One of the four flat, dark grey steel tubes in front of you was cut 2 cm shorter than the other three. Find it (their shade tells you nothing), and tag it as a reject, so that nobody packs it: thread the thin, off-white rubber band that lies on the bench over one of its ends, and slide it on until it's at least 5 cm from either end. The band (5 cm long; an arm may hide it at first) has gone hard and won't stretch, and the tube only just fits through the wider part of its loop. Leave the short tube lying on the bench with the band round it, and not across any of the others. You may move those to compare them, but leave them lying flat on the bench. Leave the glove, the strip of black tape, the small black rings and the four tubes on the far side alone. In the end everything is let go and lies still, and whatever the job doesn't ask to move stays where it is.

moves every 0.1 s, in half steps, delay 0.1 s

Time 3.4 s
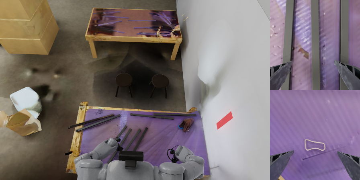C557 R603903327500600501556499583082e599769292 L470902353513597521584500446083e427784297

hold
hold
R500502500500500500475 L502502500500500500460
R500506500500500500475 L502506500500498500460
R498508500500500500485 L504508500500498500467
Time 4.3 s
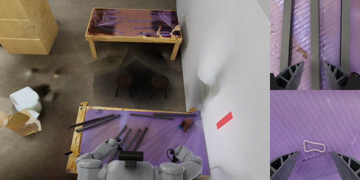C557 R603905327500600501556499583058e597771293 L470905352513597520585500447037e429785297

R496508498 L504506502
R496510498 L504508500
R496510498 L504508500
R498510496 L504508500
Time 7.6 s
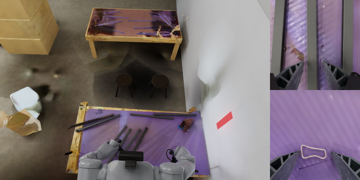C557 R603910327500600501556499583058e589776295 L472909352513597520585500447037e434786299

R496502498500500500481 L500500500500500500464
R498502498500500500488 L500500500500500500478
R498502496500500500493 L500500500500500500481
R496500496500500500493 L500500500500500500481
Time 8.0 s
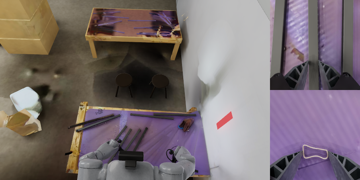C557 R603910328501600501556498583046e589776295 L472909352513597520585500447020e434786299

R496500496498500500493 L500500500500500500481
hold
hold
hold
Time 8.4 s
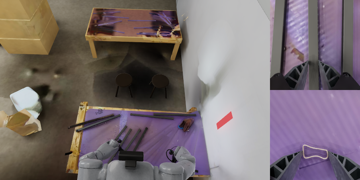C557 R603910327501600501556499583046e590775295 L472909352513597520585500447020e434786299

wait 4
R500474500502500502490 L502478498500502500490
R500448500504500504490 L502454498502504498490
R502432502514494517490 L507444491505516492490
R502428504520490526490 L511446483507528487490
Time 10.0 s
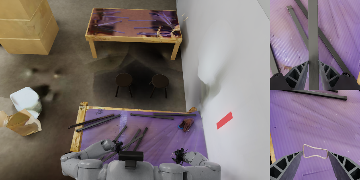C557 R592876330454584530541490591046e614752280 L482881344545588516546493411020e408773296

R474434500521490528490 L515444485509532487490
R472434504523490528490 L515442485509534487490
R470436505522488526490 L517442484509534485490
R468436505522488526490 L517444484509532485490
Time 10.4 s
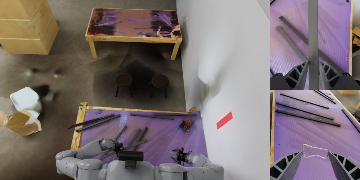C557 R585862330435566538536483592046e616748278 L486870340557581508522495403020e402767298

R466434507513494515490 L517444484509532485490
R466438507 L517442484509532485490
R478456506 L507466493505518492490
R496480504 L500488500504506498490
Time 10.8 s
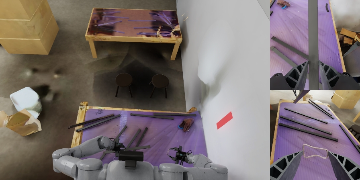C557 R578851331428557539534480592046e618743276 L490859336566575499500499400020e399762299

R504496502
R502496504
R502498504
R502498504
R500498504
R500496504
R500496502
R500498504
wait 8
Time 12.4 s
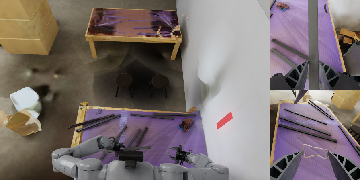C557 R578849332428557540534479592046e618741276 L490858336567574499498500400020e398762299

R484492503500500502490e500498500
R447476513501498506490e502492500
R401454521505494510490e504486500
R372432523507490513490e504484500
R365420518507490515490e504482500
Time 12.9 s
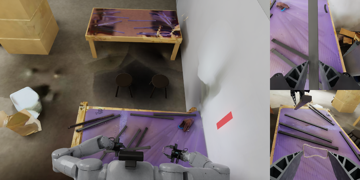C557 R561842335424552538532480592046e619740276 L490858336567574499498500400020e398762299

R387424512509492511490e504484500
R426446504507494507490e504488500
R470476501e502494500
R496496500
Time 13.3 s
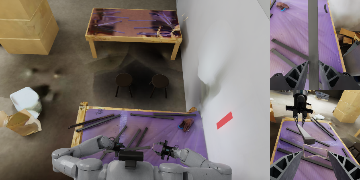C557 R544831337419545537530477593046e619737276 L490858336567574499498500400020e398762299

R502502496
R502502496
R502502496
hold
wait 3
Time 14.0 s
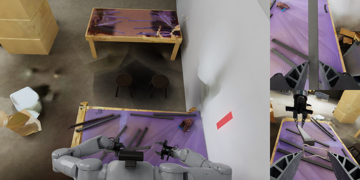C557 R545831336419546537530477593046e619737276 L490858336567574499498500400020e398762299

hold
R496500500
R494498501502502500490
R492498499
R492498497502502500490
R492498497504504500490
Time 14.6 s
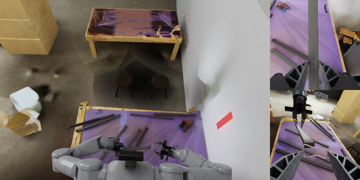C557 R544831337420545539531476592046e619737275 L490858336567574499498500400020e398762299

R492498497
R492502495
R492504499
R492504499
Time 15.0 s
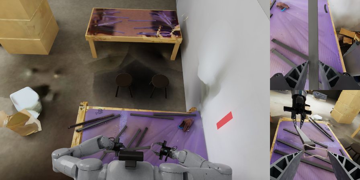C557 R542830337420545541532474591046e619737275 L490858336567574499498500400020e398762299

R490504499
R490504499
R490504499
R490504499
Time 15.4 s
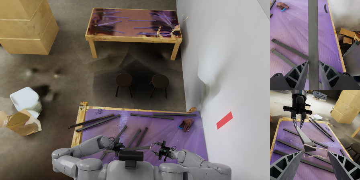C557 R541831337420545541532474591046e619738275 L490858336567574499498500400020e398762299

R490506499
R490506499
R490504499
R492506499
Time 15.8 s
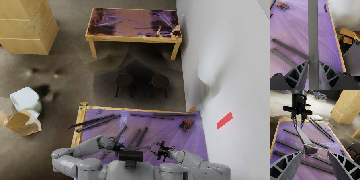C557 R539832337420545541532474591046e619739276 L490858336567575499498500400020e398762299

R492506499
R492504499
R492504499
R490506499
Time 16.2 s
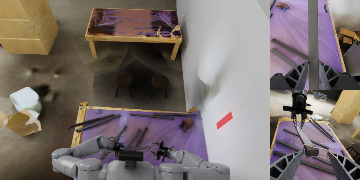C557 R538833337420545541532474591046e619740276 L490858336567574499498500400020e398762299

R492504499
R496502498
hold
hold
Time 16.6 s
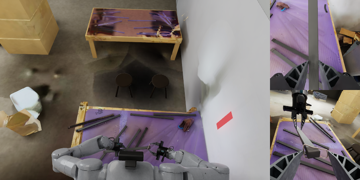C557 R537833337420545541532474591046e618742277 L490858336567574499498500400020e398762299

hold
R490508501498498500490e496510504
R468520503494488501490e489530517
R444530505488476501490e479548532
R431528512486472501490e472558543
R433518514488474503490e470552545
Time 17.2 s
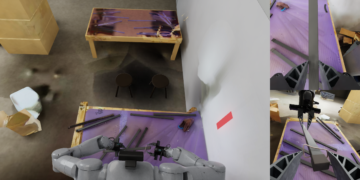C557 R528839335416548524518483597046e615748281 L490858336567574499498500400020e398762299

R451506512492482503490e477534534
R477500510498492502490e489516517
R493498507
R498498504
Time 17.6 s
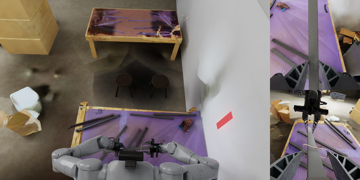C557 R522841337414548516511486598046e612753285 L490858336567574499498500400020e398761299

hold
hold
hold
R498498502500500500515
R498498500500500500515
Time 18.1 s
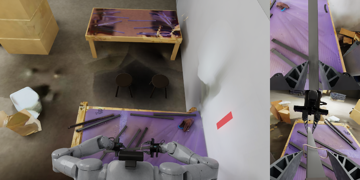C557 R522840337414548516511486598049e612753286 L490858336567574499498500400020e398761299

R500498500500500500511
hold
hold
hold
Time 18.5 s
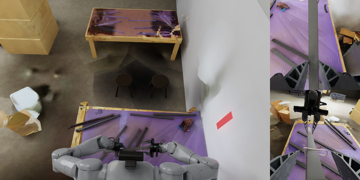C557 R522840337414548516511486598059e612753286 L490858336567574499498500400020e398761299

hold
R508478499500500500523
R516454499500500500523
R536434503502500498514
R553426503
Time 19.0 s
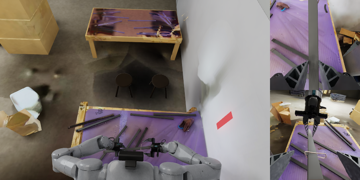C557 R524834336413547515510487599081e614749284 L490858336567574499498500400020e398761299

R572428502
R584432501
R556464503
R522490504
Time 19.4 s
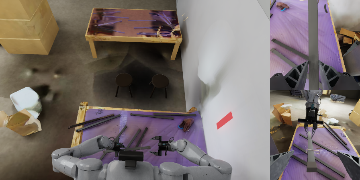C557 R536821336413548515510487599082e619736279 L490858336567574499498500400020e398761299

hold
hold
hold
L501508510498494502490e504506502
L501526536498480504490e516518503
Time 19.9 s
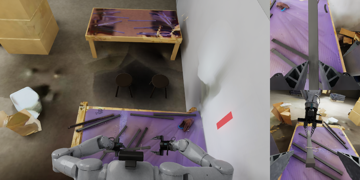C557 R538820336414548516510486598082e620735278 L490858336567575499499500400020e399762299

L502550568497462506490e531534505
L493574585495446510490e545546506
L482594588491436515490e559554505
L468610571486432521490e568558500
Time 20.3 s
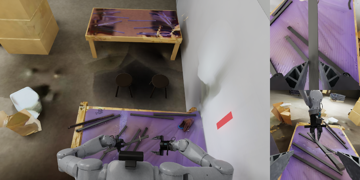C557 R538820336414548516510486598082e620735278 L488870351559579517530499404020e406769300

L456620546482430526490e576558497
L451618512478434526490e578554493
L448610478474444528490e573546490
L456592458474454526490e565536490
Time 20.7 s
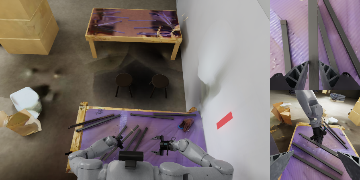C557 R538820336414548516510486598082e620735278 L478893360531591529571498430020e419779300

L470568450480466520490e551526491
L483542463487482511490e532516493
L492518481494492505490e514506497
L497504494
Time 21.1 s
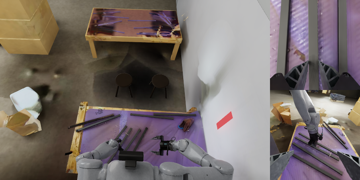C557 R538820336414548516510486598082e620735278 L472905352514597522584500446020e428784299

hold
hold
hold
L500510498
L500520498
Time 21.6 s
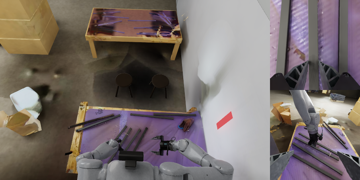C557 R538820336414548516510486598082e620735278 L472905352514597522585500447020e429784299

L500518500
L500512504
L500506504500502500517
L500502502500502500517
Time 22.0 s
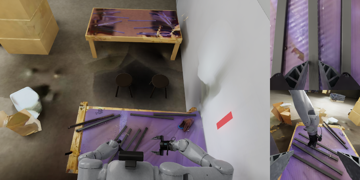C557 R538820336414548516510486598082e620735278 L472908352514597521585500447020e432785299

L500500502500500500514
hold
hold
hold
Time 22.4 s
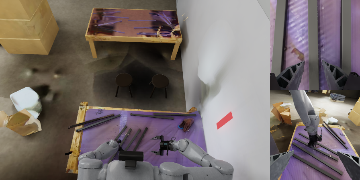C557 R538820336414548516510486598082e620735278 L472908352514597521585500447035e431785300

hold
L500470502500500500513
L500440500500500500513
L496412500500500500540
L496398496500500500536
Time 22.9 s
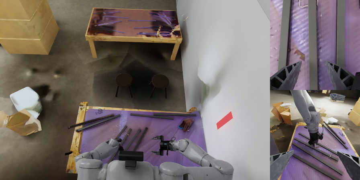C557 R538820336414548516510486598082e620735278 L472900352513597521585500447053e426783298

L498434500502500500522
L498480498502502500505
L495502492
L495502494
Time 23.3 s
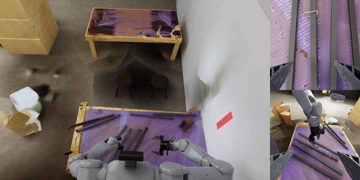C557 R538820336414548516510486598082e620735278 L472890353514597522585500447082e418780295

L496500496
L498502496
L496502496
L496502496
L498502496
L498502496
L496502496
L496502496
L498502496
L498502496
L496502496
L496502496
L496502496
L496502496
L496502496
L498502496
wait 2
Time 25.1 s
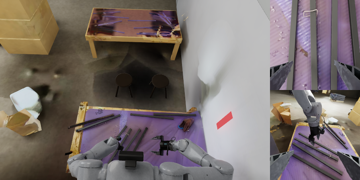C557 R538820336414548516510486598082e620735278 L472890352513597522585500447082e418780295

hold
hold
hold
hold
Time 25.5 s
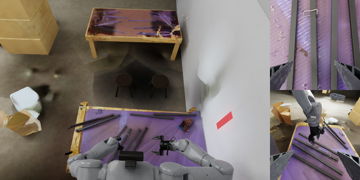C557 R538820336414548516510486598082e620735278 L472890352513597522585500447082e418780295

hold
hold
hold
hold
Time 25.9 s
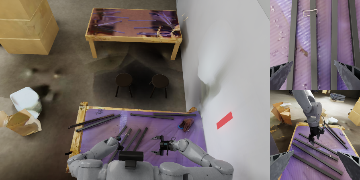C557 R538820336414548516510486598082e620735278 L472890352513597522585500447082e418780295

hold
hold
hold
hold
